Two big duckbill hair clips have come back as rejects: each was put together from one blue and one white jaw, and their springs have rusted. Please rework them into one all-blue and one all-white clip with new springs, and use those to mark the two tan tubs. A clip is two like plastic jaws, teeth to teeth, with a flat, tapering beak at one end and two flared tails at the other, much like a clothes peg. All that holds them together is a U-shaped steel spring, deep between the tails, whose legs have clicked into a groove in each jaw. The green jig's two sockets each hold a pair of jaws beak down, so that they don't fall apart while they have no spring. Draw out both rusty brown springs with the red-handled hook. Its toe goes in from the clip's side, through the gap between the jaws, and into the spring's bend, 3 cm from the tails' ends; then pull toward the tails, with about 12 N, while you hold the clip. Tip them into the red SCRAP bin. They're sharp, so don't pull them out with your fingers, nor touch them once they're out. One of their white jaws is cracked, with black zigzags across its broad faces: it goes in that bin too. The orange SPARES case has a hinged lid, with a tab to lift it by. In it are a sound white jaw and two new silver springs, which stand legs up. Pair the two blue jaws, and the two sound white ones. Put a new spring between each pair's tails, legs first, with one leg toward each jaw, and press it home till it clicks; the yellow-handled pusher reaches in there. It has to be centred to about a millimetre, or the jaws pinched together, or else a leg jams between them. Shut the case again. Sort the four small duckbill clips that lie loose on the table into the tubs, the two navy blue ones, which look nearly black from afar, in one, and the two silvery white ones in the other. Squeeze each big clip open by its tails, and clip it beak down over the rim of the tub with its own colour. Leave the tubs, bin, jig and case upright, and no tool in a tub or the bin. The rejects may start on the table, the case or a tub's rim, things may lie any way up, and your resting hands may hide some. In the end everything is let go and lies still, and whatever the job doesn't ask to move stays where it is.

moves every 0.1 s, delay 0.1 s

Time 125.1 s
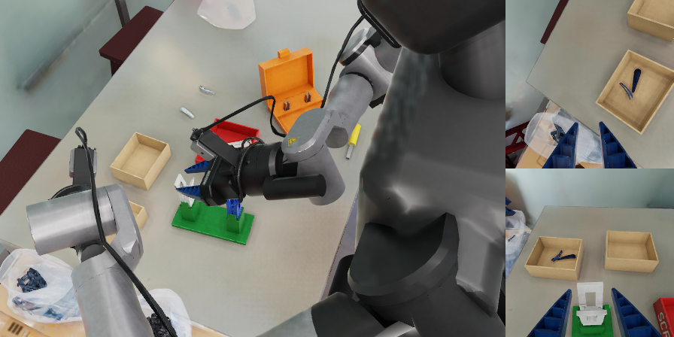C556 R470701376419553524529500596041e559664415 L421702356463580547593533517020e479639268

R517495507498503498500
R518502518497505497488
R521505524496507496488
R522507528496508495493
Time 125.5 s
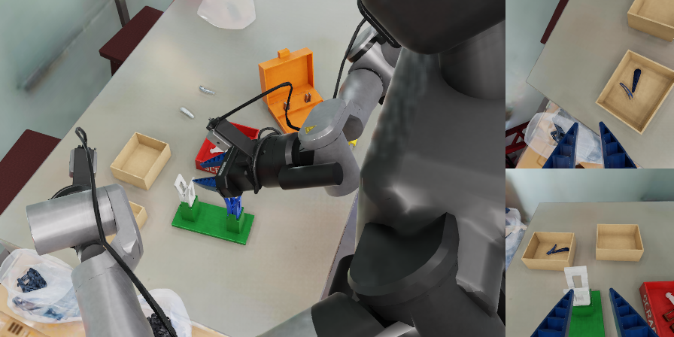C556 R477700380422556526533502594033e563663417 L421702356463580547593533517020e479639268

R522507527496508495500
R522507528496508495500
R522506528496508495500e524497510
R521506528496508495500e524497510
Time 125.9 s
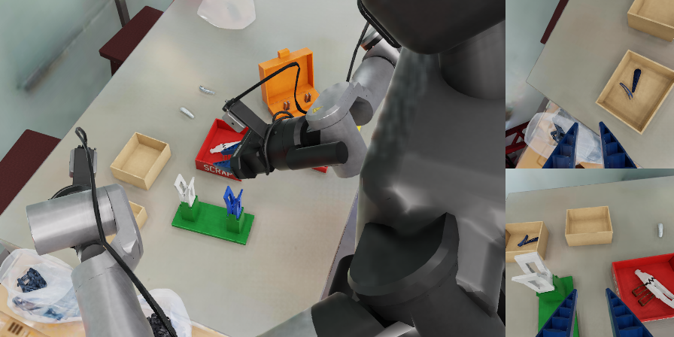C556 R486703391429564531544505590030e570662423 L421702356463580547593533517020e479639268

R522507528496508495500
R522507528496508495500
R522506528496508495500
R521506528496508495500
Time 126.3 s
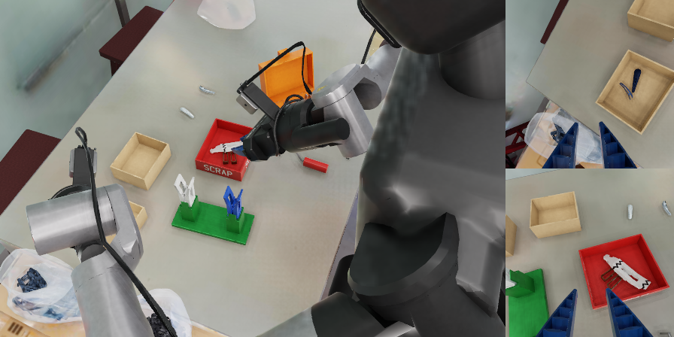C556 R496707403439572534555507583030e580659428 L421702356463580547593533517020e479639268

R521506528496508495500
R521506528496508495500
R522506528496508496500
R522505529497508496500
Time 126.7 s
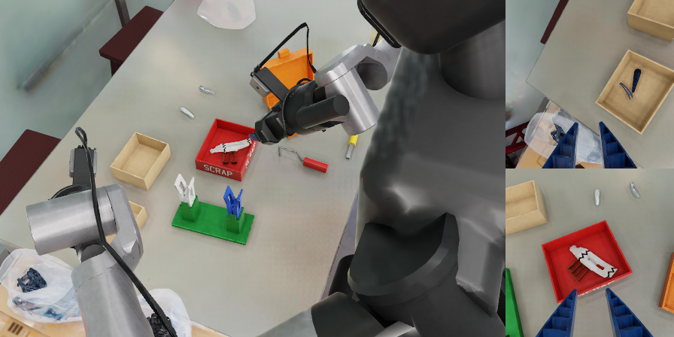C556 R504709413448578535563508577030e586654433 L421702356463580547593533517020e479639268

R522506529497508495500
R521506528496508495500
R521506528496508495500
R522506530497508495500
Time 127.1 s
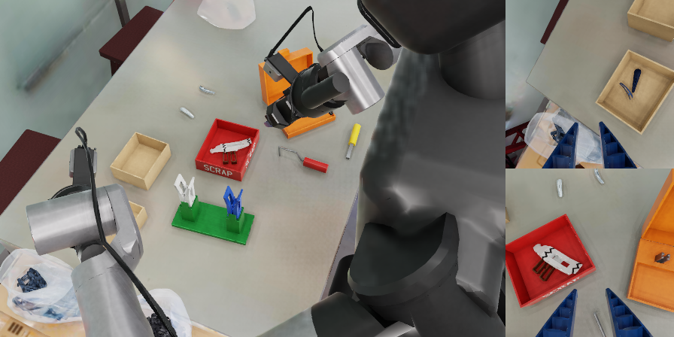C556 R514712425459584535573507568030e594645439 L421702356463580547593533517020e479639268

R522506530497508495500
R522506530497508495500
R522506530497508495500
R522506530497508495500
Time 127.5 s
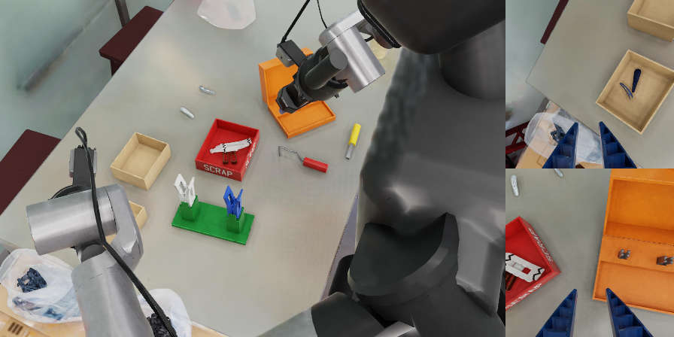C556 R523715436469589534580505559030e599636443 L421702356463580547593533517020e479639268

R522506530497508495500
R520506527497507495500
R517505524498506496500e502479507
R514503520499505497500e501482506
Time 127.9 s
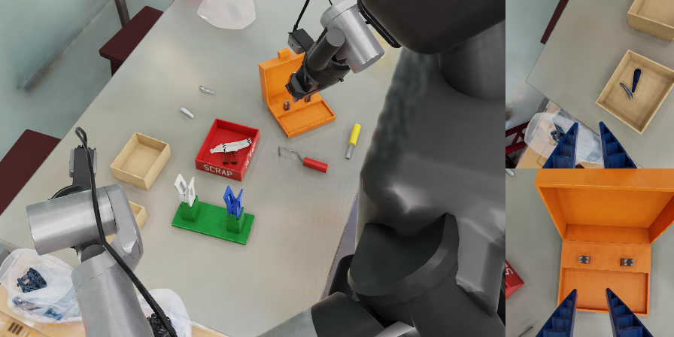C556 R531718445478592532586503551030e602628445 L421702356463580547593533517020e479639268

R508501512499503498500
R506501509499502499500
R506502510499502499500
R508502510500503498500
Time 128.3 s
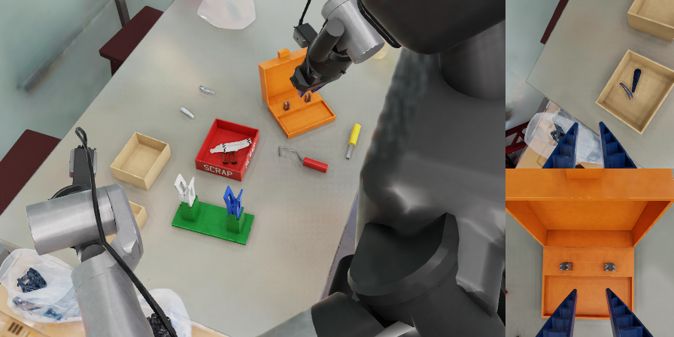C556 R534719449481593531588502548030e602624446 L421702356463580547593533517020e479639268

R506501508
R504501507499502499500
R504501506
R503500507500501499500
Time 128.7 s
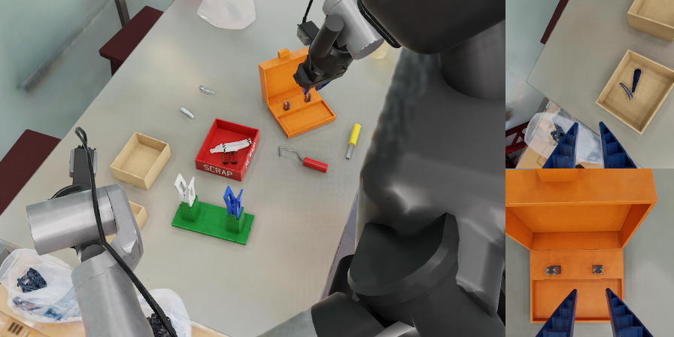C556 R537719452484594530589501546030e603622447 L421702356463580547593533517020e479639268

R504501506
R503501506500502499500
R502500504
R499499503
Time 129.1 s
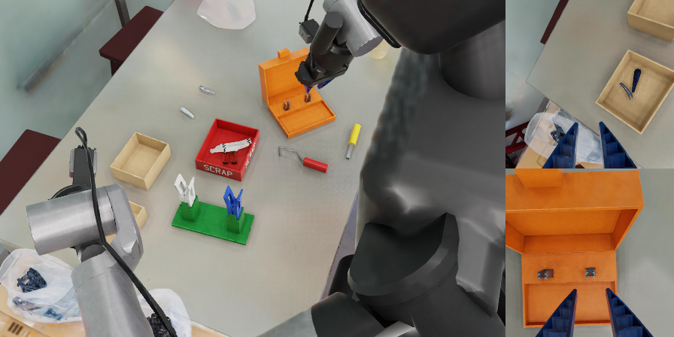C556 R538720453486594530590499544030e603621447 L421702356463580547593533517020e479639268

R498499502
hold
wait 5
R498508502
R497514504
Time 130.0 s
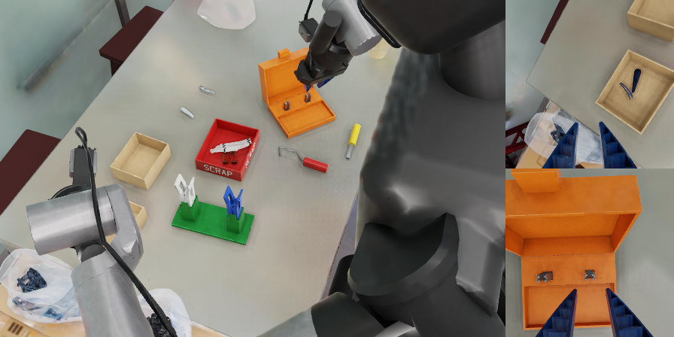C556 R538721454486594530590499544030e602623447 L421702356463580547593533517020e479639268

R498514504
R498511503
R498509502
R498508502
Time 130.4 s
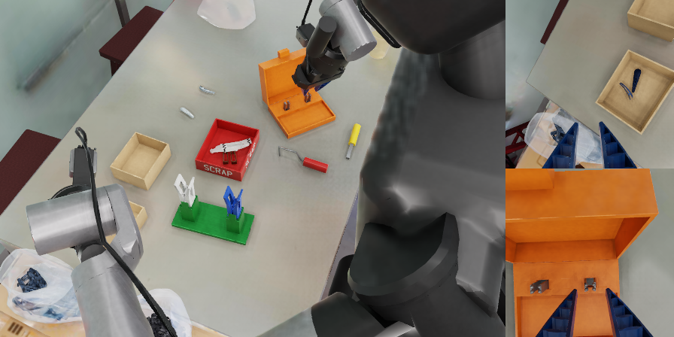C556 R537725456486594530590499544030e602626446 L421702356463580547593533517020e479639268

R498507502
R499506502
R499506501
R499506502
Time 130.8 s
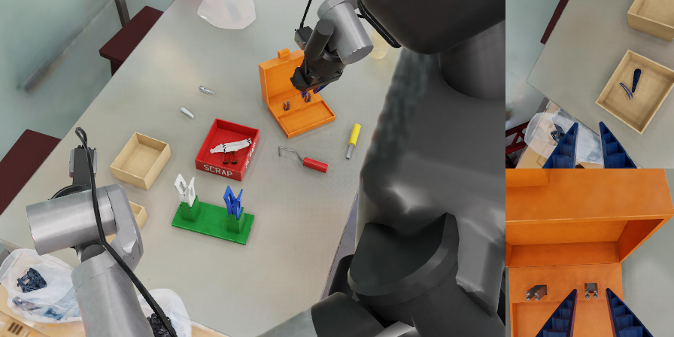C556 R536728457486594530590500544030e601629445 L421702356463580547593533517020e479639268

R499504501
R499502500500499501471
R499501500500499501471
R502501500501500500485
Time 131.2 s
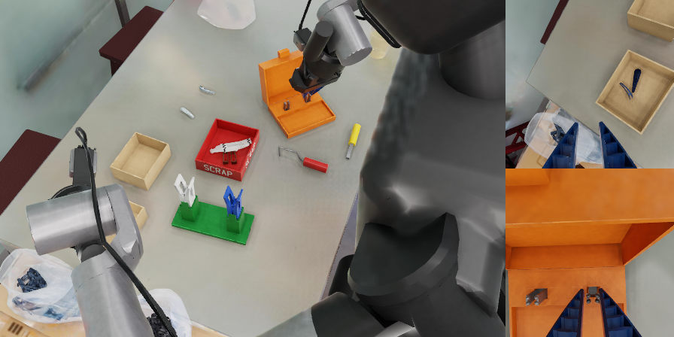C556 R535729457485594530590501544013e601630445 L421702356463580547593533517020e479639268

R502500500501500500489
R502501499500500499489
R502501500500500499489
R501501500
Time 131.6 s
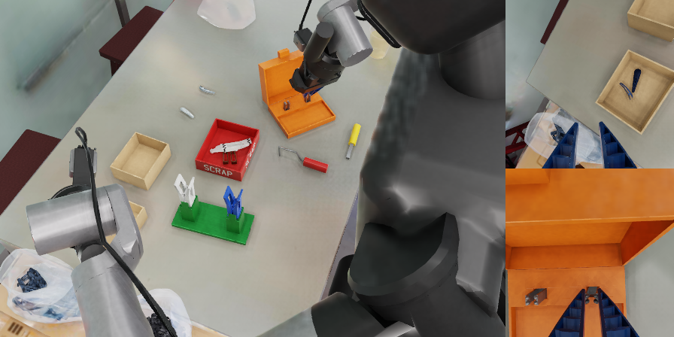C556 R536729457485594531590500544013e601630445 L421702356463580547593533517020e479639268

hold
hold
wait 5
R501492500 L511492501502507502505
R501483500 L523484502503514504505
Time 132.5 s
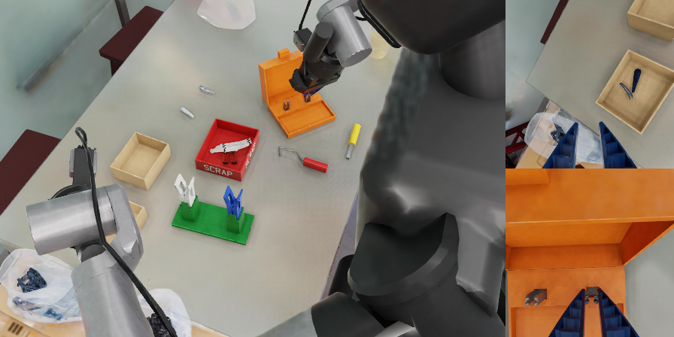C556 R536728457485594531590500544013e601628445 L422700356464579549593534513022e480639266

R498479495496501500490 L527481500504516504500
R495480488493502499490 L527481501504516503500
R489479482489504498490 L526481500504516504500
R485479477486505498490 L526480501504517504500
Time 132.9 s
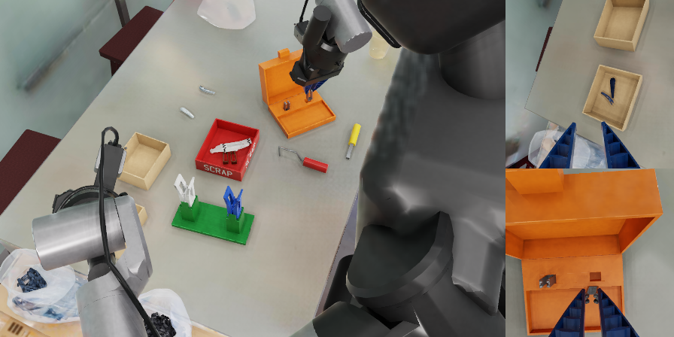C556 R535721451489597520591502540013e599624447 L434692357473574561591540492025e481636257

R483478478485506498490 L527481500504517504500
R484479477484507497490 L526480501504516504500
R484480478483507497490 L526482501504517504500
R484481477483506498490 L526481501504517504500
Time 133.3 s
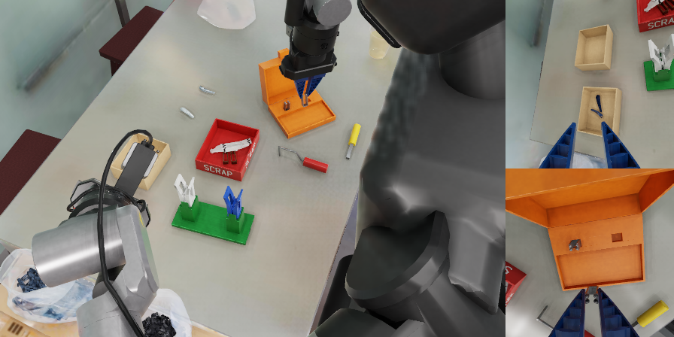C556 R531714442495600499595505532013e595623449 L444685358484570570585545474025e483632251

R485481478484507498490 L525481500504516504500
R485482478483507497490 L525480501504517504500e505499492
R486483479483507497490 L525481501504517504500e504502495
R486483479483507497490 L526481502505517504500
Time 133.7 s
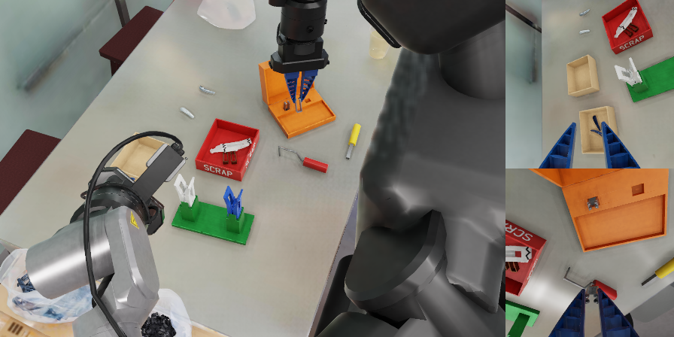C556 R526707432499597474598506521013e589626449 L455677359499565576572553456025e484630247

R487483479483507497490 L527481502504517504500
R486483479483507497490 L526481501504517504500
R487484480483507497490 L526480501504517504500
R487484480482507497490 L526479502504517504500
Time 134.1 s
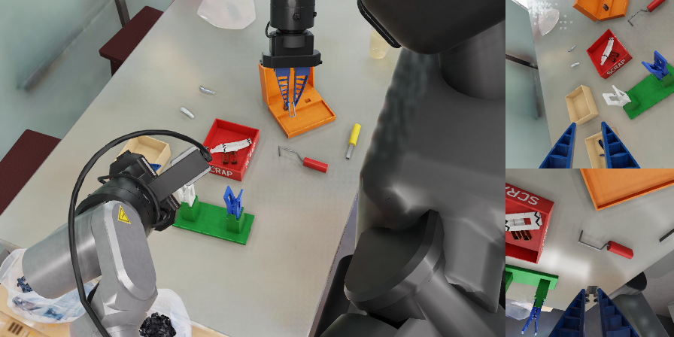C556 R522700422500587451599505509013e584630448 L466669359515561578556560442025e485630247

R488484480482507497490 L527479503504517504500
R488484479483507497490e489505498 L527479503504517504500
R488485479483507497490e490504498 L527479502504517504500
R489486481483507496490 L527478502505517504500
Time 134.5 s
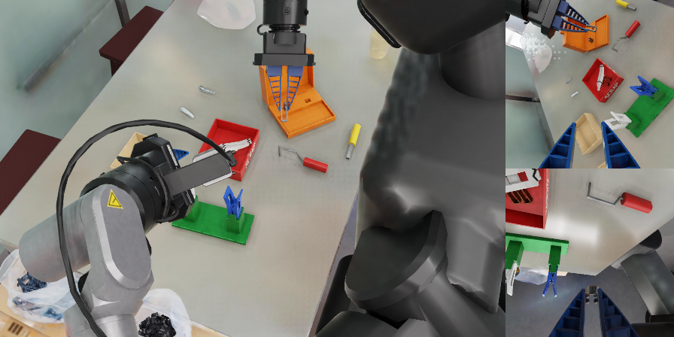C556 R516693412498569428600500497013e578634446 L479660360533558575534567433025e483630249

R490485480483507496490 L527479502504516504500
R490485479482507496490 L527479502504516504500
R490485479482507496490 L516487502503509503500e496501508
R489485480482507496490 L504495501
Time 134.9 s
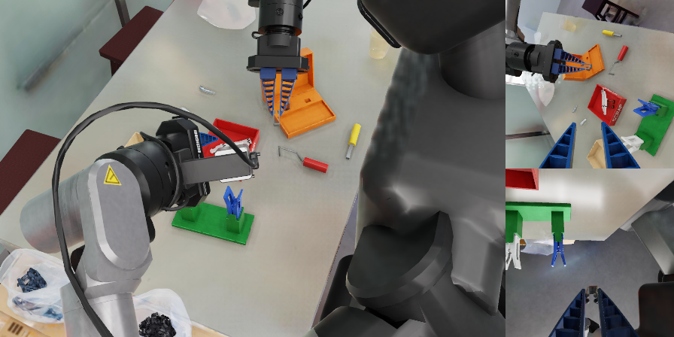C556 R513687405494551414599493489012e575638444 L488653360544556570517571432025e481629252

R489484479482507496490e497508495 L500500500
R490484479483507496490e500508495
R491486479484507496490
R490485478482507496490
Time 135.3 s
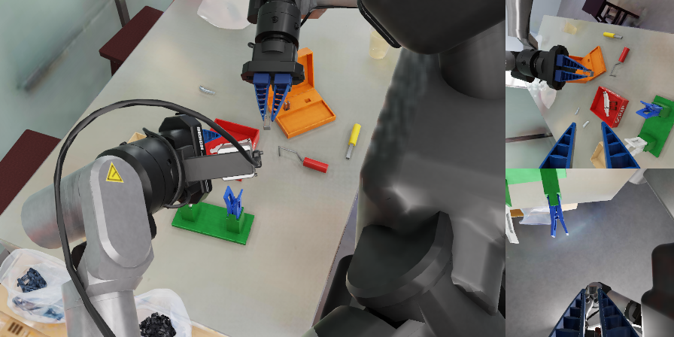C556 R508679395486525404597483481012e575644441 L489653361545556570516572432025e481630253

R489484477482507496490
R488483477482507496490
R489482476482507496490 Le499494498
R489482475482507496490 Le498493498
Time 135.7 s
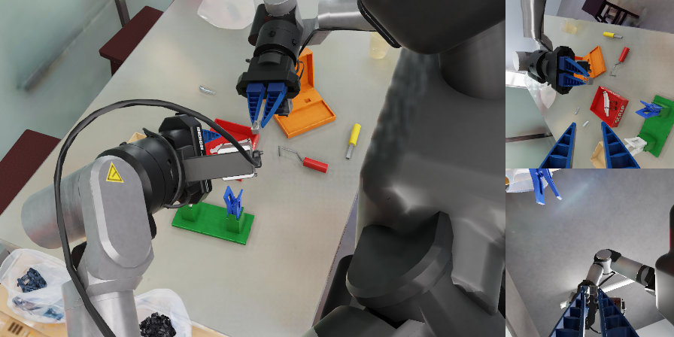C556 R503672385477501403593472477012e576651436 L489653361545556570517572432025e481629253

R490483477484506497490
R492485480487505498490
R493487484489504498490
R497493491493502498490
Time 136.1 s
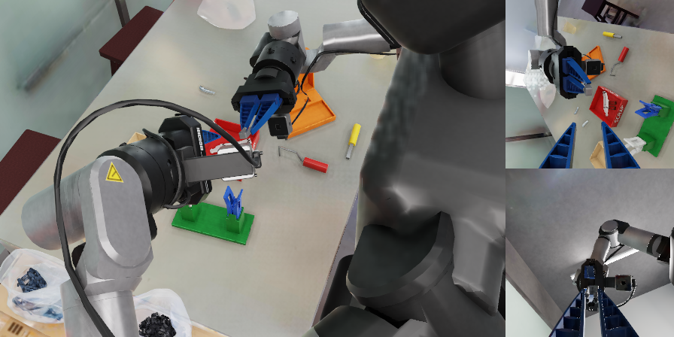C556 R499666377469483407590464477012e579656431 L489653361545556570517572432025e480628252

R497494493495501499490
R496493492495502499490
R497493491495502499490
R498495493496502499490
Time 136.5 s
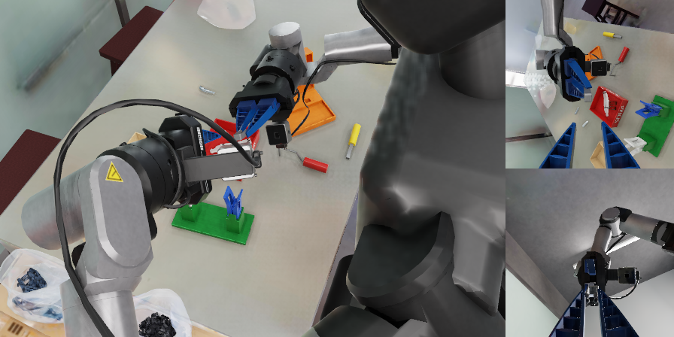C556 R497664374467478408589461477012e580659428 L489653361545556570517572432025e480628252

R498495495496501499490
R498495496496501499490
R498496495497501499490
R498496495497501500490
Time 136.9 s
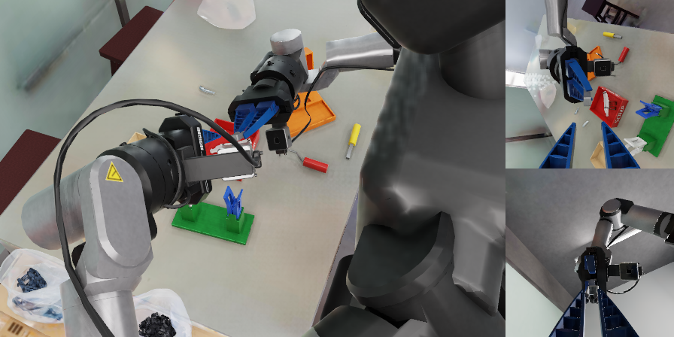C556 R496662372465473410588459478012e581660427 L489653361545556570517572432025e480628252

R499496496
R499498498
hold
hold
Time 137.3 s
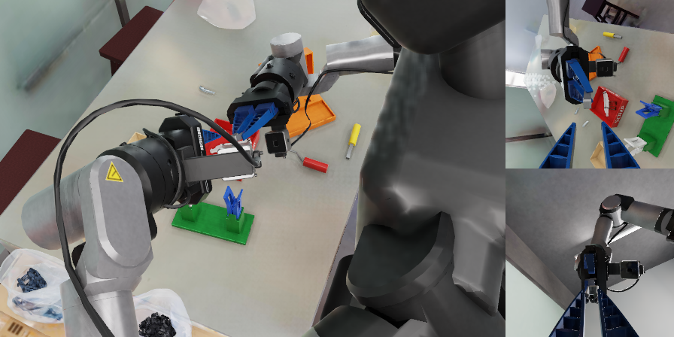C556 R496662371464471411588458478012e581661426 L489653361545556570517572432025e480628252

hold
L505504506499498502500
L509507510498496503500
L510508510498496503500
L505505506499497502500
L503504504
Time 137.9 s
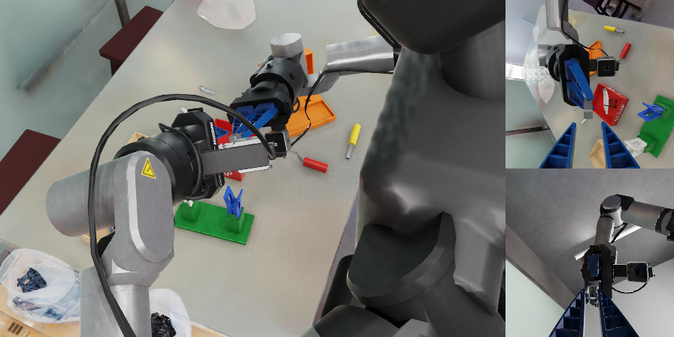C556 R496662371464471411588458478012e581661426 L492655364539559571518571432025e480628253

L502505505
L503505506
L503504505
L502504505
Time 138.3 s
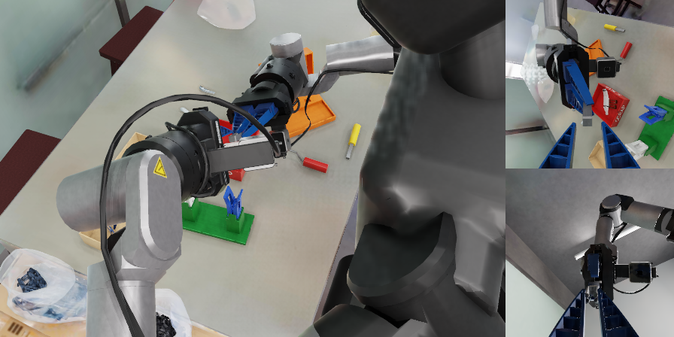C556 R496661371464471411588458478012e581661426 L493657366538559571518571432025e480628254

L502504505
L502504505
L501503503500499501500
L500501501500499501475
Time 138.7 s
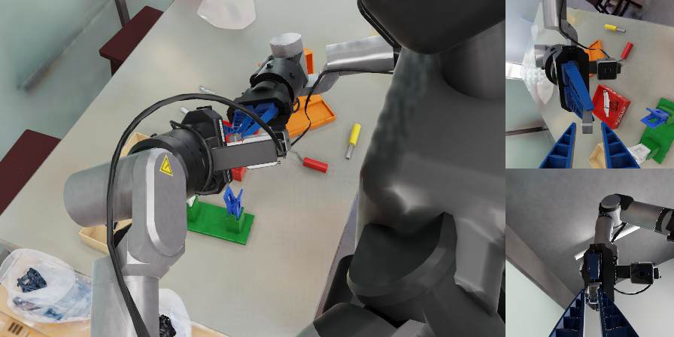C556 R496661371464471411588458478012e581661426 L494658368538559571518571432025e479629255

L500500500500500500475
L499501500500500500487
L499501500499500500491
L500501500499500500491
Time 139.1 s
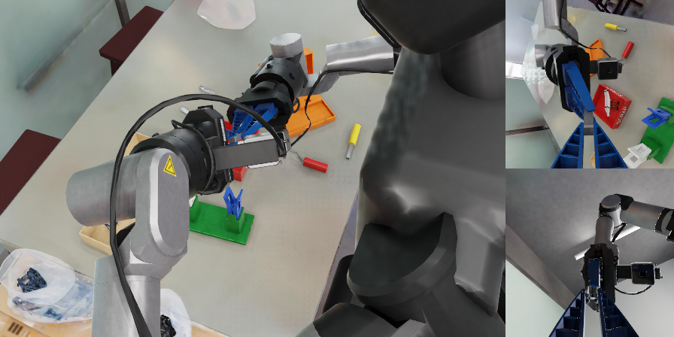C556 R496661371464471411588458478012e581661426 L494658368538559571517571432009e479629255

L500501500500500500491
hold
hold
hold
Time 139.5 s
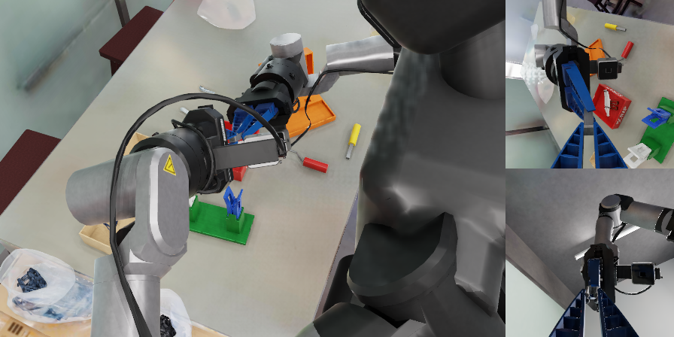C556 R496662371464471411588458478012e581661426 L494658368538559571517571432009e479629255

hold
R501500500499500499516
R501500500499500499516
R500500500500500500512
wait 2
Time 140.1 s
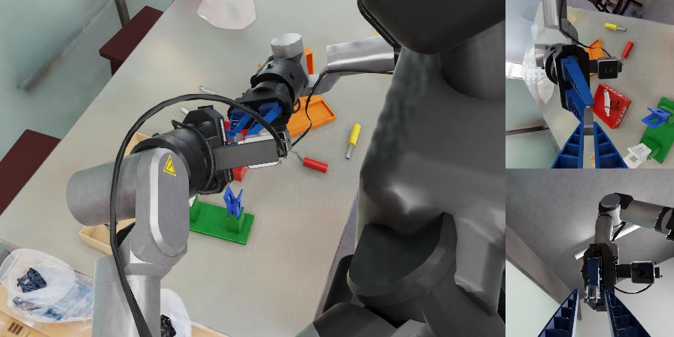C556 R496661371464471411588458478027e581661426 L494658368538559571517571432009e479629255

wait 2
R505505513
R511509526
R510514531506499501500
R509517529512497502500
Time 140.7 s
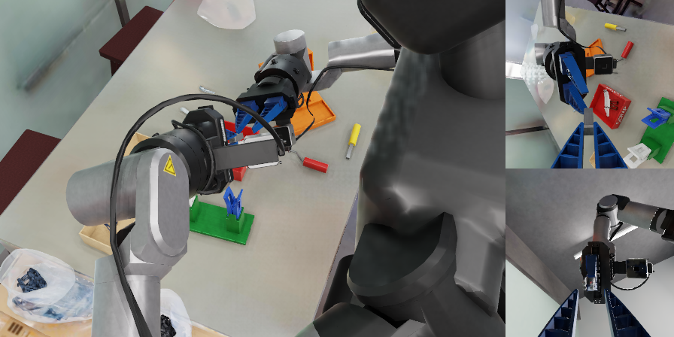C556 R500665378466473410589459478027e580659428 L494658368538559571517571432009e479629255

R507518526516495503500
R507518524518494504500
R507519524518493504500
R508521526518493503500
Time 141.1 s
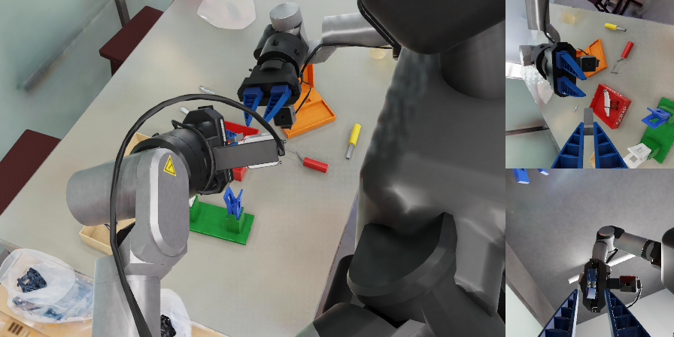C556 R503672387474492404592469478027e576653434 L494658368538559571517571432009e479629255

R508521526518494503500
R508520525519494504500
R508519524519493504500
R507518524518493504500
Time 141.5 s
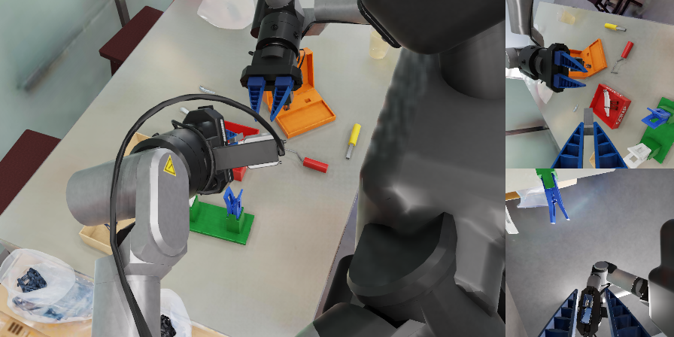C556 R507681397483517403596480480027e572646439 L494658368538559571517571432009e479629255

R507518524518494504500
R508518523518494503500e498479512
R508518523518493503500e499478512 L500507500494502504491
R508518522519493503500 L499513500488504508491
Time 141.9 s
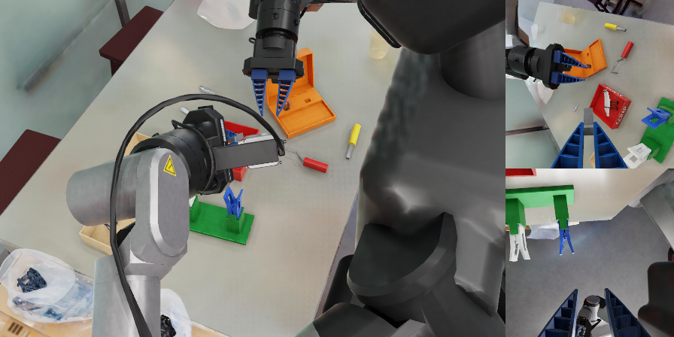C556 R510689407491541409598490485027e570639443 L494659368538561570516570430009e479629256

R508517522519493504500 L500515502487506511491
R509516521518492504500 L500518503487506511491
R508517521518493504500 L501520502486505510491
R507517521518493504500 L501520502486505510491
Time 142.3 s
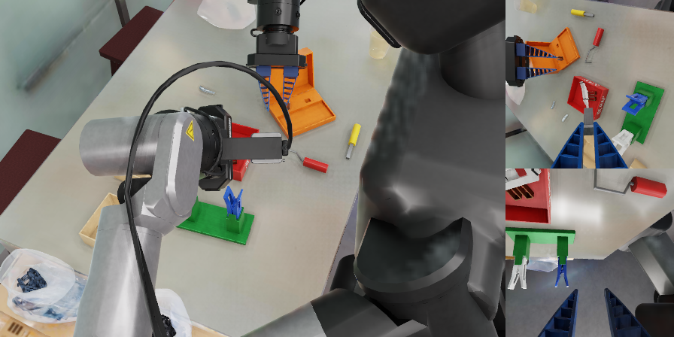C556 R514697417497567426600499496027e572632446 L494668368531580551501554416009e474624269

R509517522518493504500 L501520503487506511491
R509517521518493504500 L500521503487506511491
R510517521518493504500 L500521502486506510491e495477536
R510518521518493503500 L500521502486506510491e497474537
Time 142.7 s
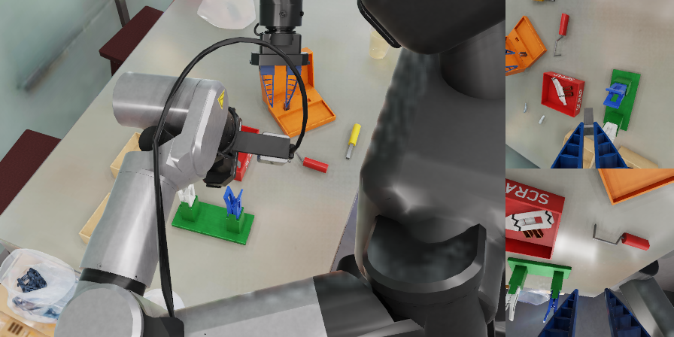C556 R517704426499584446600506507027e576627449 L494677369521592532487535407009e471619283

R511518522518493503500 L499520501486506511491
R510518521518493504500 L499520501486506511491
R510517520518493503500 L500519502486505510491
R511516519517493503500 L500518502486505510491e510480542
